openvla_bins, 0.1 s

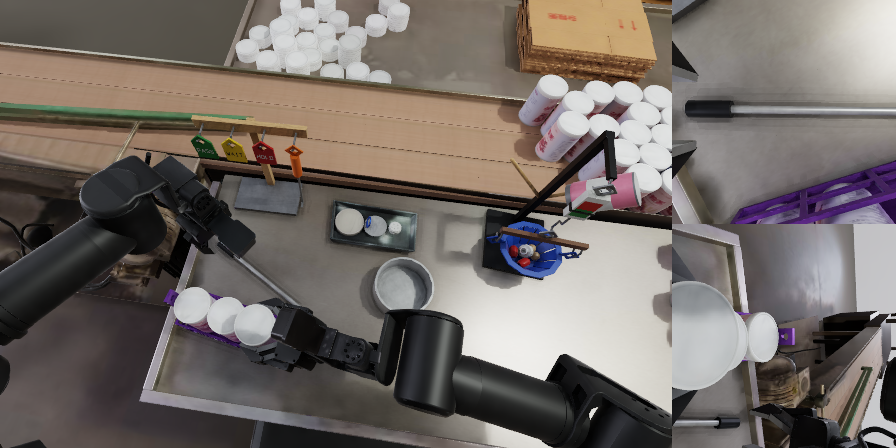R -138 177 637, -85 -7 52, 32 -86 40, 63. L -245 31 774, -1 43 90, -62 71 -34, 45. Camera 785, 0 -43 -90

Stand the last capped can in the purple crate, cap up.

128 131 134 128 128 128 52 128 128 128 128 128 128 107
